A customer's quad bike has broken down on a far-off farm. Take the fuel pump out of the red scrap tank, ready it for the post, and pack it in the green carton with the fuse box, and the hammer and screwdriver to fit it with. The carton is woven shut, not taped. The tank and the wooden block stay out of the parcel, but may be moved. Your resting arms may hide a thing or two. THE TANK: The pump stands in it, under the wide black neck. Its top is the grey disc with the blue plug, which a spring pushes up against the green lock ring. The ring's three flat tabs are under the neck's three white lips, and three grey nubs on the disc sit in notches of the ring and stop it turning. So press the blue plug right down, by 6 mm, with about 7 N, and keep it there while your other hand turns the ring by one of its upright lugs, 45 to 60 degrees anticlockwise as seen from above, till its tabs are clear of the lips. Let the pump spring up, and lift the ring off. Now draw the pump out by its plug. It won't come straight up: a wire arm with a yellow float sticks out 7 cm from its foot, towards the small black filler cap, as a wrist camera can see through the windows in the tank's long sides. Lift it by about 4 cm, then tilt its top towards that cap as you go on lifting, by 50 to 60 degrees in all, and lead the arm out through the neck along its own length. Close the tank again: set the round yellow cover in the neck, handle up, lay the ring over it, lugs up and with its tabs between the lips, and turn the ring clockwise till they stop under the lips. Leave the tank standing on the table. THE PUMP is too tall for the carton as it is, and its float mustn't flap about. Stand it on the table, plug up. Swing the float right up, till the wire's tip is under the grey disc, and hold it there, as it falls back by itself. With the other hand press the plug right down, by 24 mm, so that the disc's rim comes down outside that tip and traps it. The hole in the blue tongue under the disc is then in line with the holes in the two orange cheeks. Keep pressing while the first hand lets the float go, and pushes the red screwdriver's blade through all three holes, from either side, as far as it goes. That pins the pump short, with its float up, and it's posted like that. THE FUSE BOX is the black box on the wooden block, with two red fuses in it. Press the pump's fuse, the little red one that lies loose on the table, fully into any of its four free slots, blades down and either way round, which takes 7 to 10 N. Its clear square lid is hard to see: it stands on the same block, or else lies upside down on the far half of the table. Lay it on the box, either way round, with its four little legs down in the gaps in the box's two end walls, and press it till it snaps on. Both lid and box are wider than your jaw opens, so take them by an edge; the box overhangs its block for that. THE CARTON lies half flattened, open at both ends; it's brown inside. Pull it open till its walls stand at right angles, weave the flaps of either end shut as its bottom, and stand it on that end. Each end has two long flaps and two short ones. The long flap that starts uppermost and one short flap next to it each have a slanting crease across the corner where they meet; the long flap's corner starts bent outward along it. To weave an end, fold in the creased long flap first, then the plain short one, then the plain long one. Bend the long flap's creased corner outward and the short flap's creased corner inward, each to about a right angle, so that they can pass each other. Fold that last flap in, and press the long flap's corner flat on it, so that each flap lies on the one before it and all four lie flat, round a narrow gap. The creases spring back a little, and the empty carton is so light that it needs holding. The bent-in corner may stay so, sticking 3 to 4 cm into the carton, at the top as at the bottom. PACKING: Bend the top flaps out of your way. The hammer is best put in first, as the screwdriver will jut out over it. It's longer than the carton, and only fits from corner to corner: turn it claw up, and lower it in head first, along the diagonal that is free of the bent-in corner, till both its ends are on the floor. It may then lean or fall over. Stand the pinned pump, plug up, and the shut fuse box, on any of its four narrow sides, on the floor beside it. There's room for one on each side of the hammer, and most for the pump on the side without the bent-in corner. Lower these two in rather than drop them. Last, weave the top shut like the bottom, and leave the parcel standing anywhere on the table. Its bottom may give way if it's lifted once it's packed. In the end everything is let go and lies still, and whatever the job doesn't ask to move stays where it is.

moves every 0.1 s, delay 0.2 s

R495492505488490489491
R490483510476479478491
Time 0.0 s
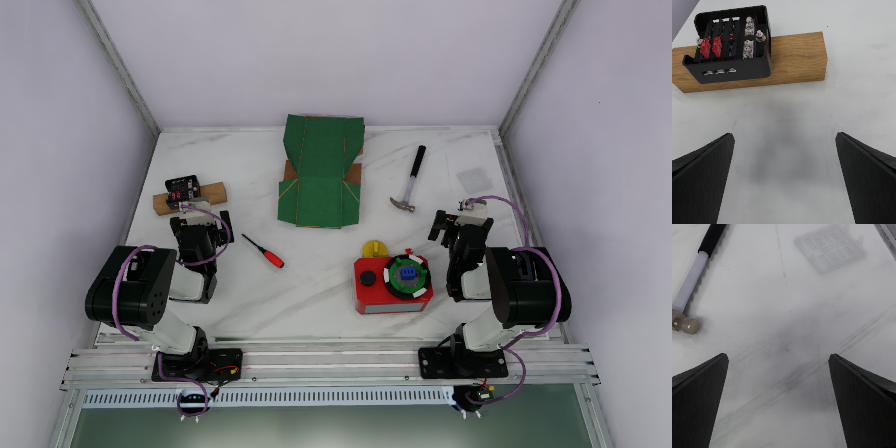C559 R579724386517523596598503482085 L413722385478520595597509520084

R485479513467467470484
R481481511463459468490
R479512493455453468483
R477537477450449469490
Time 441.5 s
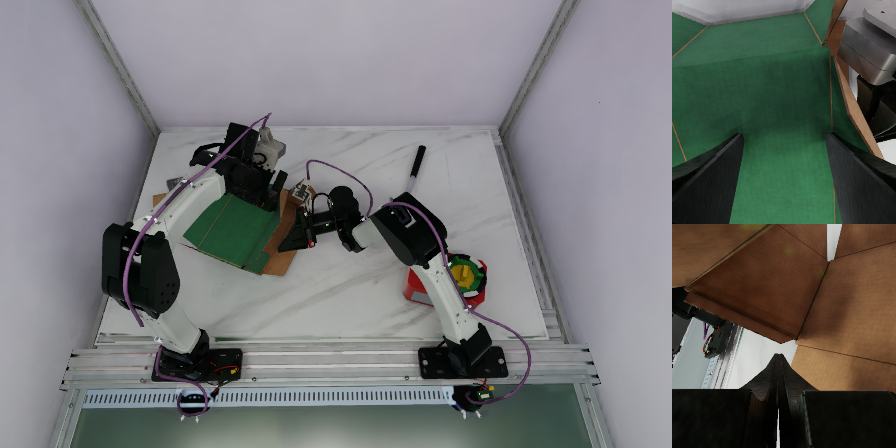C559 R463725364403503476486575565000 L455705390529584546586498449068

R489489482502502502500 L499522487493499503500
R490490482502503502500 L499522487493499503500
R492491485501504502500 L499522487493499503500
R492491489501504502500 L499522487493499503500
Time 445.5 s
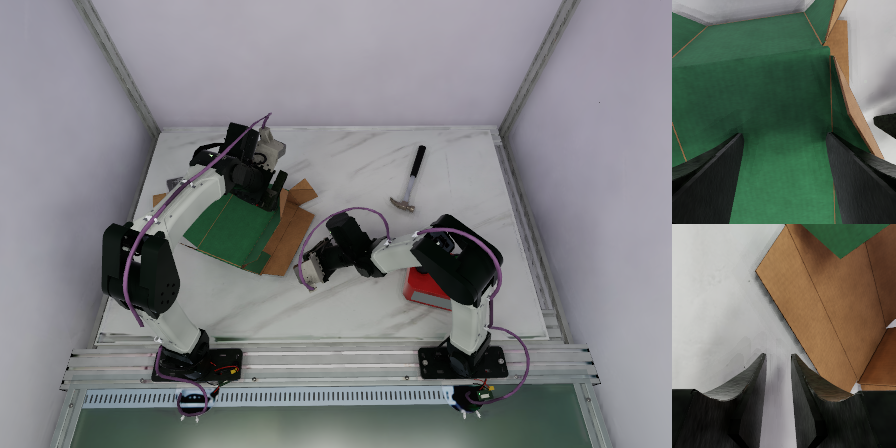C559 R479735361417555509462433564022 L455705390529584546586498449068

R496506526535500495500 L499522487492499503500
R495514521521501495500 L499522487493499503500
R494517516511502496500 L499522487493499503500
R492517513506502497500 L499522487493499503500
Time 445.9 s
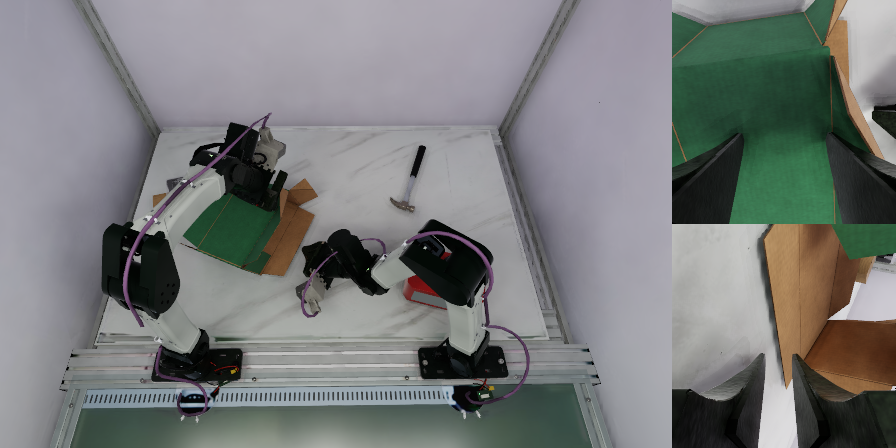C559 R479735366418550528457414528023 L455705390529584546586498449068

R487513514505502498500 L499522487493499503500
R483509515504502499500 L499522487493499503500
R482508515503502499500 L499522487493499503500
R483508515502502498500 L499522487493499503500
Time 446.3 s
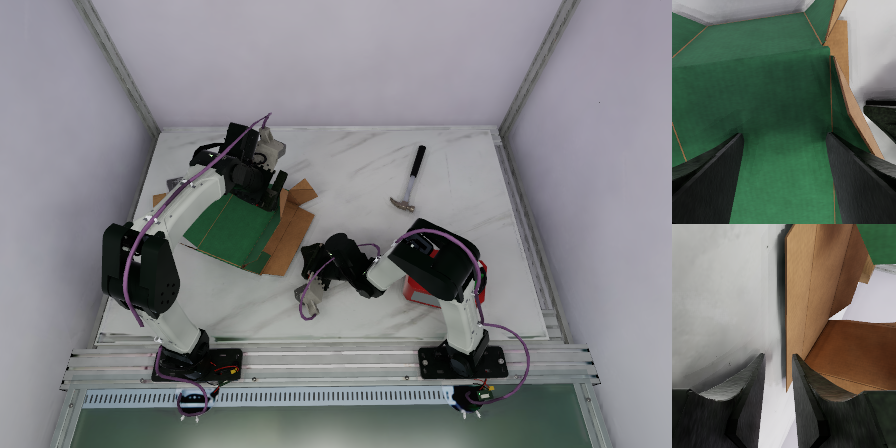C559 R477738367419550531455414523023 L455705390529584546586498449068

R484508514502502498500 L499522487493499503500
R485509513501502497500 L499522487493499503500
R491509510500502496500 L499522487493499503500
R494508508499502496500 L499521487493499503500
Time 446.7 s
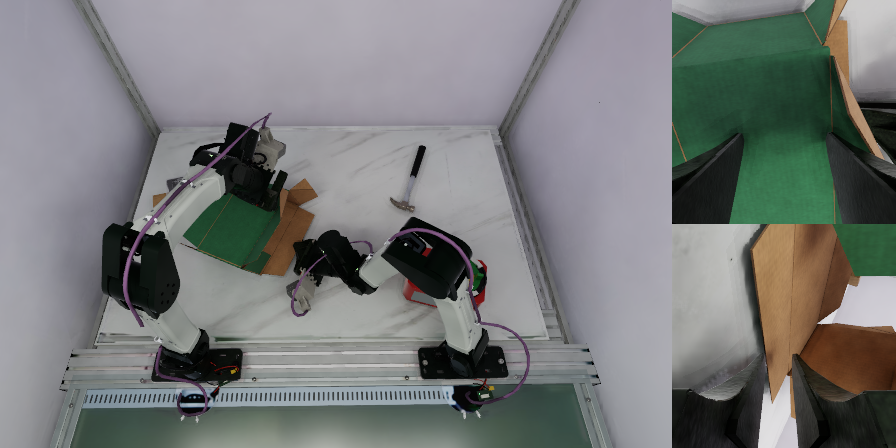C559 R472736370418548532457412521023 L455705390528584546586499449068

R495503507500501497491 L499521487493499502500
R495498507500501497491 L500521487493499502500
R494497508501501498493 L500521487493499502500
R493495508 L500521487493499502500
